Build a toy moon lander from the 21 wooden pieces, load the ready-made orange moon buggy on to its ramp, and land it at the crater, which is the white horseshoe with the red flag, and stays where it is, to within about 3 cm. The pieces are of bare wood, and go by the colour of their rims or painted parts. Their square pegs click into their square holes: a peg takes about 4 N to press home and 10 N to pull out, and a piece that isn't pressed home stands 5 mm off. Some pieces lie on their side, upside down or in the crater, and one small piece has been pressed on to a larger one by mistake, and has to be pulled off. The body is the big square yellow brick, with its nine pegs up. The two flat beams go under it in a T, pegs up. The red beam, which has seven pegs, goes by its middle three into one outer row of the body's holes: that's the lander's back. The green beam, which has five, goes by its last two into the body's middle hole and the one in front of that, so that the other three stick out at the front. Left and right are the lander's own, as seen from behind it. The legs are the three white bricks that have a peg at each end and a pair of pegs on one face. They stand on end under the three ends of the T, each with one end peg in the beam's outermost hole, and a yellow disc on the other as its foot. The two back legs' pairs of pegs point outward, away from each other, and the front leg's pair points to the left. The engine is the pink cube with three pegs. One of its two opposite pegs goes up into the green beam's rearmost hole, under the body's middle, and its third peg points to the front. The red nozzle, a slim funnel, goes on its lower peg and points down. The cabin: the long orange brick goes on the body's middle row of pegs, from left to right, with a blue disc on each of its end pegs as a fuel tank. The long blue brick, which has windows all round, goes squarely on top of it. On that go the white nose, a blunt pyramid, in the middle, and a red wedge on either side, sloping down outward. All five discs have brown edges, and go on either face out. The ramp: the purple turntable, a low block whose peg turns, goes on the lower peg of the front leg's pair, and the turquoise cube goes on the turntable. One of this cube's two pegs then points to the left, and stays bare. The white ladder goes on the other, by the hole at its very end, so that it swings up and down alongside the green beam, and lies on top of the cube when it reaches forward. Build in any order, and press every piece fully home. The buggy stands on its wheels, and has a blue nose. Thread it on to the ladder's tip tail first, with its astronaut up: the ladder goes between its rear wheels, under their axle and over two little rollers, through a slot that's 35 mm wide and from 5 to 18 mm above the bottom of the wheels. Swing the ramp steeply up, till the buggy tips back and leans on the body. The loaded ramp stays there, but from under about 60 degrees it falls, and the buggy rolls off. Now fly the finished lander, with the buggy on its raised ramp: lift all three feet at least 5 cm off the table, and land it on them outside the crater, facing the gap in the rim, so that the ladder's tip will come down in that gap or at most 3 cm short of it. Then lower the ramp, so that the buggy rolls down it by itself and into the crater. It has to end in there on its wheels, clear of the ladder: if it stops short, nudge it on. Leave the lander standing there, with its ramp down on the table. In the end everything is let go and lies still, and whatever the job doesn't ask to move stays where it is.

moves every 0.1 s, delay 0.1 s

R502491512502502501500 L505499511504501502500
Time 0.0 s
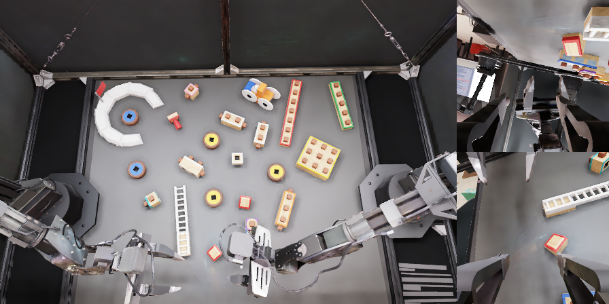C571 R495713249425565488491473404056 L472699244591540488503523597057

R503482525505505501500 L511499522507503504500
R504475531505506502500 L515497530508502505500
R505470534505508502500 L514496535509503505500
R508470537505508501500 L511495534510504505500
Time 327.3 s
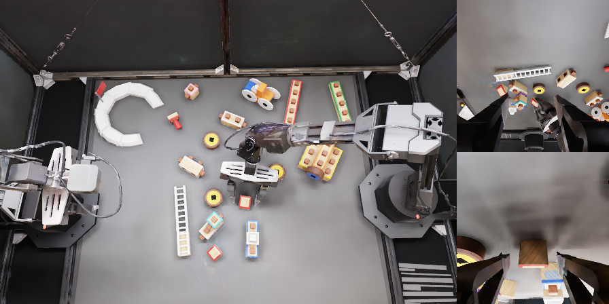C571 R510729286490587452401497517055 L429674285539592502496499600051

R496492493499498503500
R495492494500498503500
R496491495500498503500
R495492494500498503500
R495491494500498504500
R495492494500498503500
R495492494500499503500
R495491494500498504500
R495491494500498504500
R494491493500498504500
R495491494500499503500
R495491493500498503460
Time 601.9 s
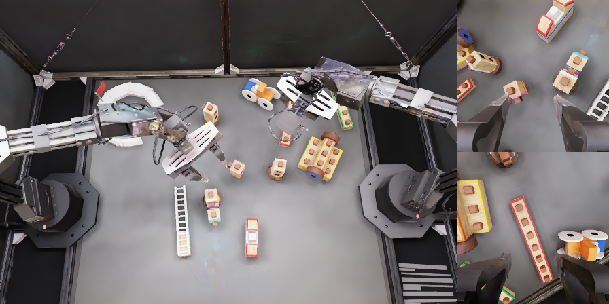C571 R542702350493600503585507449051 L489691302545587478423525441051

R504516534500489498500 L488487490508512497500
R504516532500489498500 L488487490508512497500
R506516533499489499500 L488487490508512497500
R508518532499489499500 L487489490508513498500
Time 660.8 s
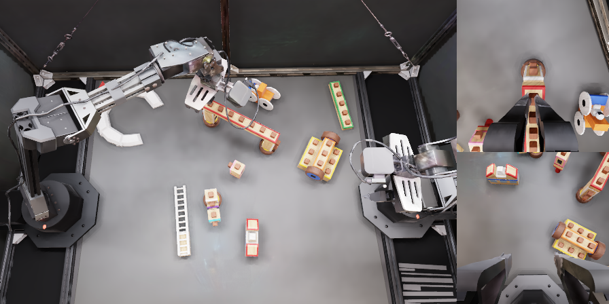C571 R569676292455589496504497400050 L485698353500600502545498589003

R498502500 L502482501503500499540
R497501500 L504486498503500500531
R498502500 L505487498503500501512
R498502500 L506485498503501501500
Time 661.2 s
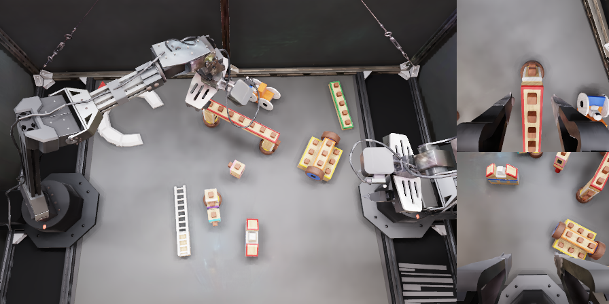C571 R569676292455589496504497400050 L485697353497600503544498590045

R498502500 L505483499503501500500
R498502500 L503485500503501498500
R498502500 L502485500502500497500
R498503500 L501485500502500497500
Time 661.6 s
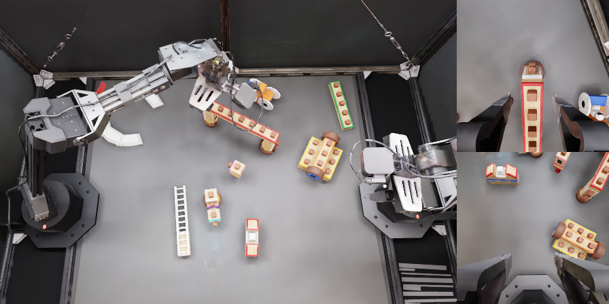C571 R569676292455589496504497400050 L486697353494600504545499589047

R498502500 L500485500501500497500
R498502501 L501485499501500497500
R498502500 L501485500502500497500
R498502500 L500486500501500497500
R497501500 L501485499501500497500
R498502500 L502485499501500497500
R498502500 L501485499501500497500
R498502500 L501485499501500497500
R498502500 L502485499502500497500
R498502500 L502484500502500496500
R498502500 L501485500501500497500
R498502499 L501485499501500497500
R497501500 L501484501501500497500
R498501499 L500487499501501496500
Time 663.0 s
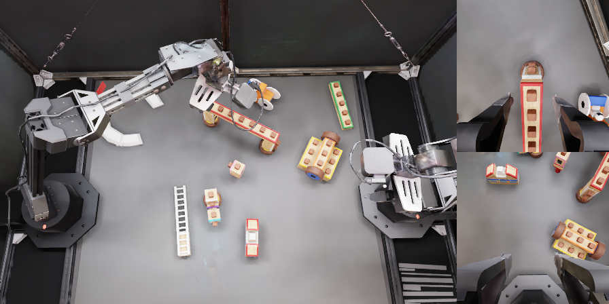C571 R569676292455589496504497400050 L486697353494600505545498589047

R498502500 L498492499501501496500
R498502500 L497495499501500496500
R498502499 L496492501502500497500
R498501500 L497489503502500496500
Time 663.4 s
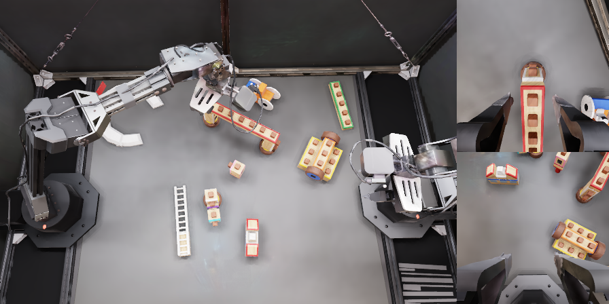C571 R569676292455589496504497400050 L486701352494600504545499589047

R498502500 L497489503502500496500
R498502500 L498489502502500496500
R498502500 L498488502502500496500
R498502500 L499484501502500496500
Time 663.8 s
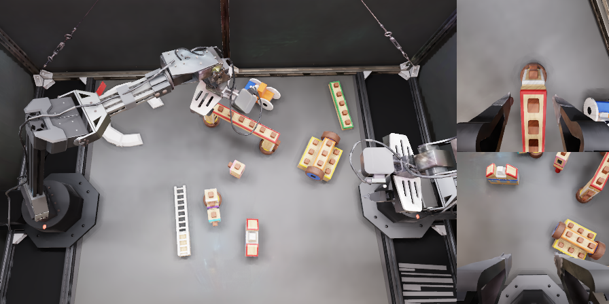C571 R569676292455589496504497400050 L486704352494600504545499589047

R498502499 L499484502502500496500
R498503500 L498482503502500496500
R498502500 L497481502502500496500
R498502500 L497481503502500496500
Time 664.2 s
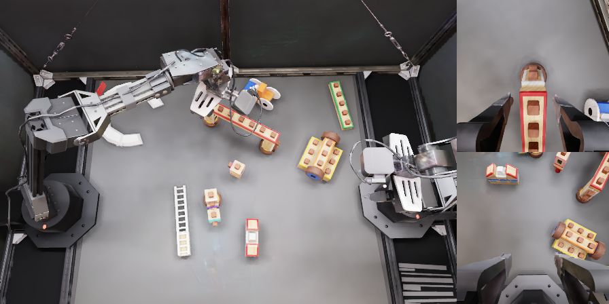C571 R569676292455589496504497400050 L486705352494600504545499589047

R498502500 L499480502502500496500
R497502500 L498480503502500497500
R498502500 L498479502502500496500
R498502500 L498481502501500496500
R498502500 L499480502502500496500
R498502500 L498481502502500497500
R498502500 L499479502502500496500
R498503500 L499481502501500496500
R498502500 L499480502502500496500
R497501500 L498480502502500496500
R498502500 L498480503502500496500
R498502499 L498480503501500496500
R498502500 L498480503502500496500
R498502500 L499479503502500496500
R498503500 L499480502502500496500
R498502500 L497481503501500497500
R498502500 L498480502502500497500
R498502501 L499480502502500497500
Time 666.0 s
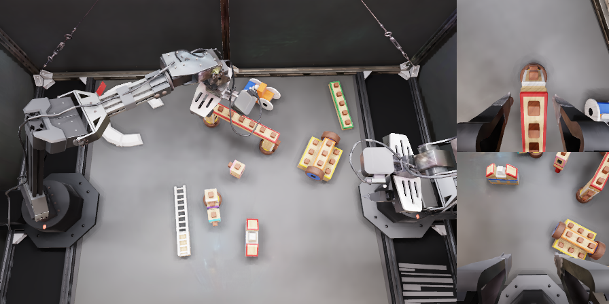C571 R569676292455589496504497400050 L486705352494600504545499589047

R498502500 L500479503502500496500
R498502500 L500500500500500500500
R498502501 L500500500
R498502500
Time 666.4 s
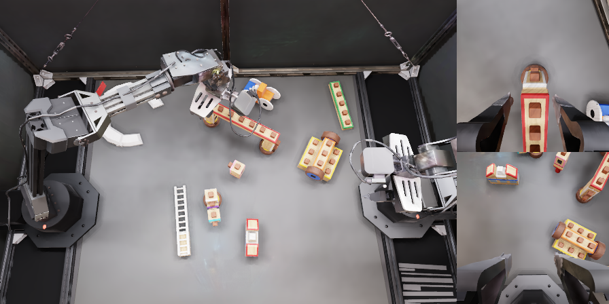C571 R569676292455589496504497400050 L485706352493600504546500589047

R498502500 L501489501
R497501500 L501487501501500497460
R498502500 L500488501501500497460
R498502500 L501487501501500497466
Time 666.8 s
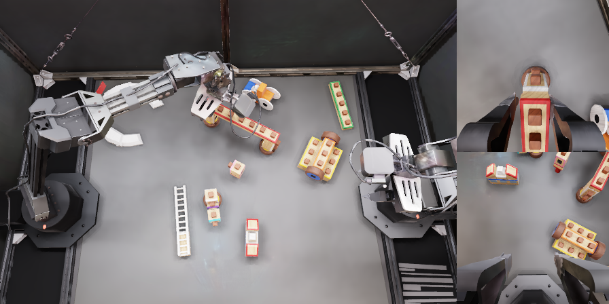C571 R569676292455589496504497400050 L485708352492600503546501589034

R497501500 L501487499501500497474
R498502500 L501486500501500497474
R498501500 L501487499501500497474
R498502500 L500486500
R498502499 L501487499
R498502500 L501486500
R498502500 L500487500
R498503500 L500488500
R498502500 L500487500
R498502500 L500487500
R498501500 L500487500
R498502500 L500487499
R498502500 L500487500
R498502500 L501486500
R498502500 L500487499
R498502500 L500487500
R498502500 L500487500
R498502500 L499487500
R497501500 L500486500
R498502500 L500487500
R498502500 L500486499
R498502500 L501487498
R498501500 L501486499
R497501500 L500486500
R498502500 L500487500
R498502500 L500487499
R498502500 L500486500
R498503500 L501486500
R498501500 L500487499
R497501500 L500486500
R498502500 L500487501
R498501500 L501487499
R498502500 L500488500
R497501500 L500487500
R498502500 L501487499
R498502500 L500488500
R498502500 L500488500
R498502500 L501488499
R498502500 L500488500
R498502499 L500488500
R498503500 L500489500
R498502500 L500488500
R498502500 L501487500
R497501500 L501488500501500498521
R498502500 L500489500500500498521
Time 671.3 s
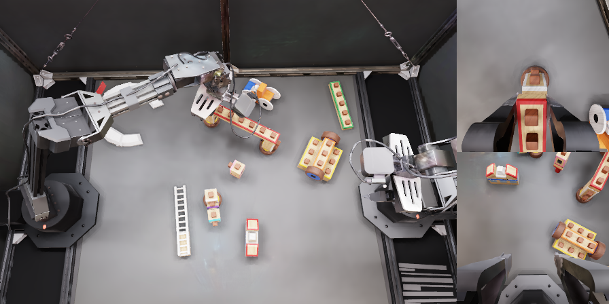C571 R569676292455589496504497400050 L485708352492600503545501589028

R498503500 L501488500501500498518
R498502500 L501488501
R498502500 L501489502
R498502500 L501487502
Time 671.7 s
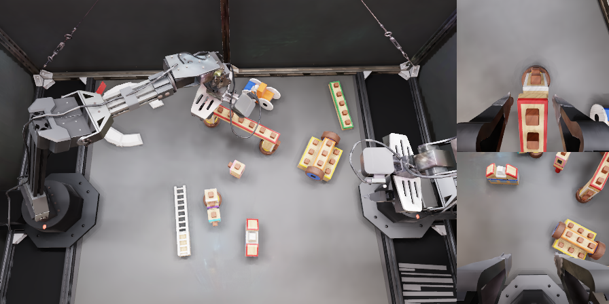C571 R569676292455589496504497400050 L485708352492600503545501589047

R497502500 L501488502
R498502500 L501490502
R498502500 L501494500
R498502500 L501494501
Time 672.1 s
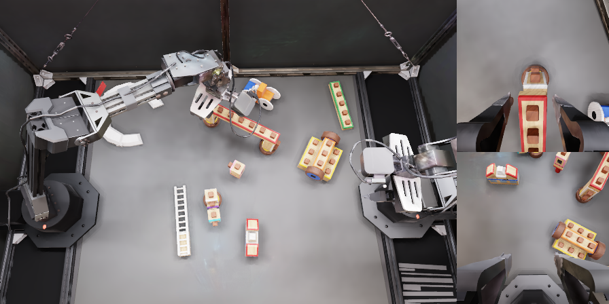C571 R569676292455589496504497400050 L485706352493600504545500589047

R498502500 L501495501
R497501500 L502488501501500498500
R498501500 L504479502502500496500
R498502500 L502477502501500497500
R498502500 L502478502
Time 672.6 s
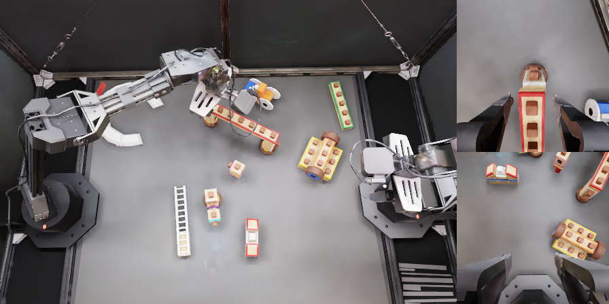C571 R569676292455589496504497400050 L485703352494600504545499589047

R498502500 L500488501497500493500
R498502500 L497495502495499489500
R498502500 L496498503493499485500
R498502500 L495500505492499485500
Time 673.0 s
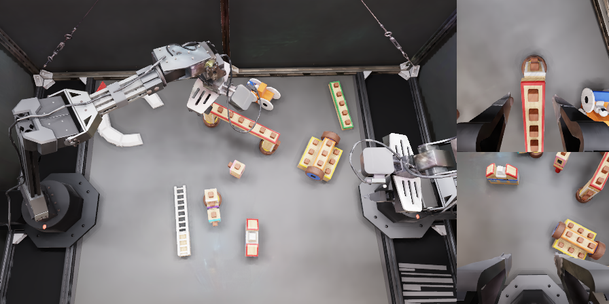C571 R569676292455589496504497400050 L486699351503600501546498589047

R498502500 L498500502492499484500
R498502500 L498500501492499484500
R498501500 L500500500492500484500
R498502500 L499499500492500484500
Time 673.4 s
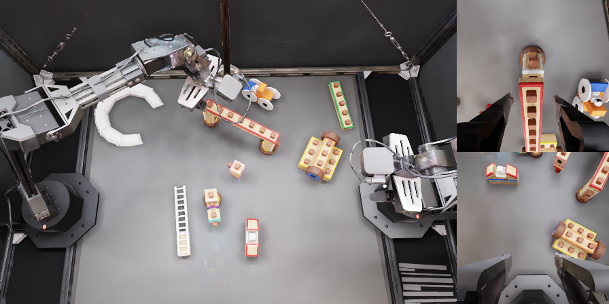C571 R569676292455589496504497400050 L486698352522597493545496589047

R498502500 L499499500492499484500
R498502500 L499500500492498484500
R498503500 L499502500494498489500
R498502500 L500506499496499495500
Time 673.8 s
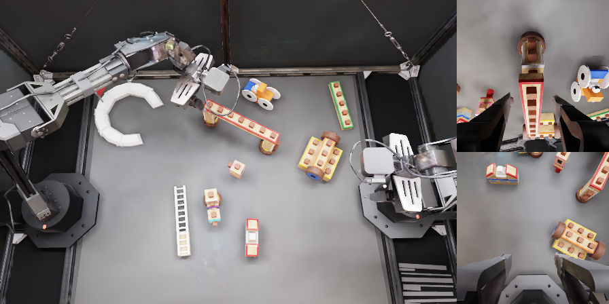C571 R569676292455589496504497400050 L486698352540591485544495590047

R498502500 L501509497
R498502500 L501510496
R497501500 L502511496
R498502500 L501511498
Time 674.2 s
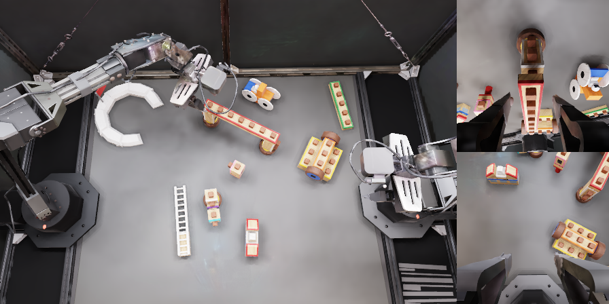C571 R569676292455589496504497400050 L486698352543589485543495590047

R498502500 L501512496
R498502500 L500512496498501502500
R498502500 L501510496
R498501500 L500509496
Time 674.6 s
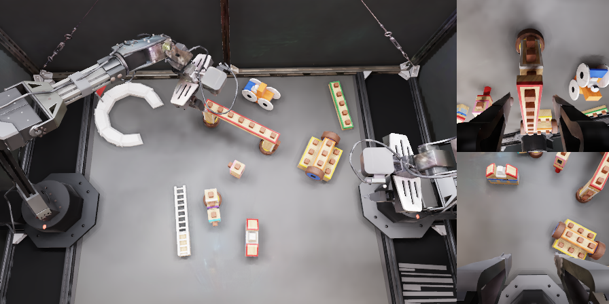C571 R569676292455589496504497400050 L487699352543589485543495590047

R498502500 L500509496
R498502500 L500509497
R497501500 L500509497
R498502500 L500509497
R498502500 L500508498
R497501500 L501509497
R498502500 L500509497
R497501500 L500507497
R498502500 L500508498
R497501500 L500508497
R498502500 L500508497
R497502500 L500508498
R497501500 L500507498
R497501500 L500508497
R498502500 L500507497
R498502500 L500507497
R498502500 L500508498
R498502500 L500508498
R497501500 L501506498
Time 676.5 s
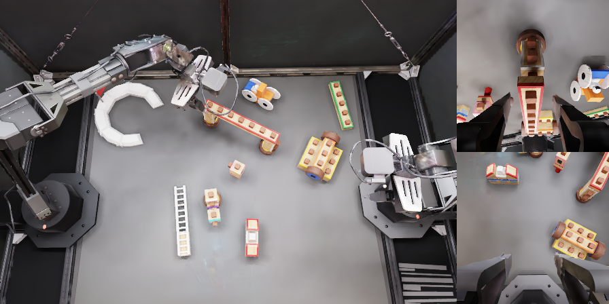C571 R569676292455589496504497400050 L487699352542589485543495590047

R498502500 L500507497
R498502500 L500505499
R498502500 L500506497
R498502500 L500504498
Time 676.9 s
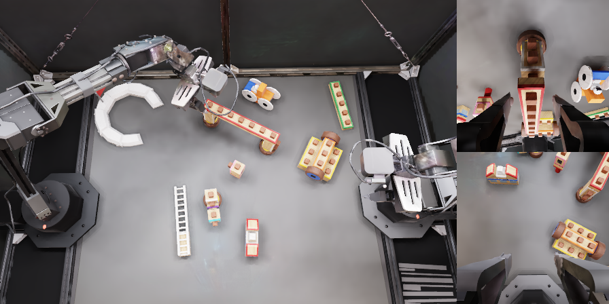C571 R569676292455589496504497400050 L487700352542589484543496590047

R498501500 L500504498
R498502500 L499504499
R497501501 L500503498
R498502500 L500505498
R497501500 L500503499
R498502500 L500503498
R498502500 L500503499
R498502500 L500503498
R497501500 L500504498
R497501500 L501506500
R498502500 L501508501499501501500
R498502500 L502509501
R498502500 L501508502
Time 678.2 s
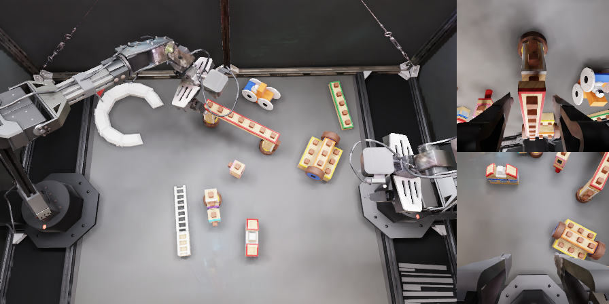C571 R569676292455589496504497400050 L487702351541590483543497590047

R498502500 L501507502499501501500
R498502500 L500506502
R498502500 L500503503
R498501500 L501500504
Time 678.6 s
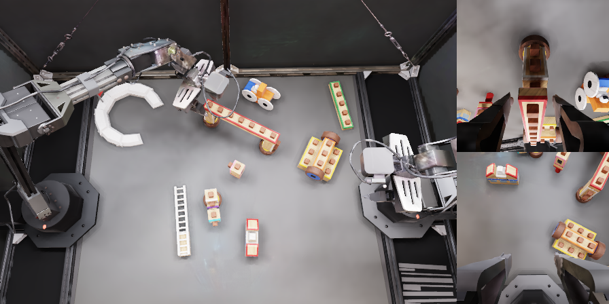C571 R569676292455589496504497400050 L487704351540590482544499590047

R498502500 L501501504
R498502500 L501499504
R498501499 L501500503
R498502500 L501499503
R498501500 L502499504
R497501500 L501499504
R498501500 L501498503
R498502500 L501499504
R498502500 L501499503
R498502500 L501500502
R498502500 L501498504
R498502499 L501499503
R498502500 L501499503
R498501500 L501500503
R498501500 L501499503
R498501500 L500499504
R498502500 L501500504
R498502500 L501498504
R497501500 L501499503
R498502500 L501500503
R498502500 L501500503
R498502500 L501499503500499500460
R498502500 L501499503500500500460
R498502500 L500499504501500500466
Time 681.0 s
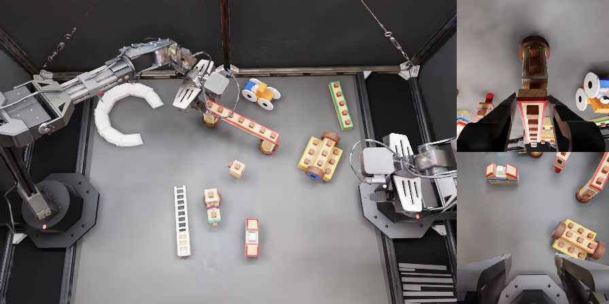C571 R569676292455589496504497400050 L487704351540590482544499590032

R498502500 L501500503500500499470
R498502500 L501499504500499499470
R498502500 L501499504500499500470
R498502500 L500499503
R498502501 L501500502
R498502500 L501499504
R497501500 L501498504
R498502501 L501500502
R498501500 L500500504
R498501500 L500500503
R498502501 L501499503
R498502500 L501499503
R498502500 L501499503
R498502500 L501498504
R497501500 L500499504
R498502500 L501500503
R497501500 L501500502
R498502500 L501500503
R498503500 L500500503
R498501499 L500500503
R498502500 L501494504501499499490
R498502499 L501488504
R498502500 L500494503
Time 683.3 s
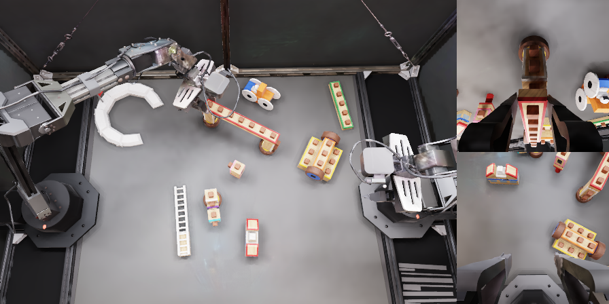C571 R569676292455589496504497400050 L487704351539590482545499589031

R498502500 L500498505500500500490
R497501500 L501497505
R498501500 L501496505
R498503500 L501497505501499501490
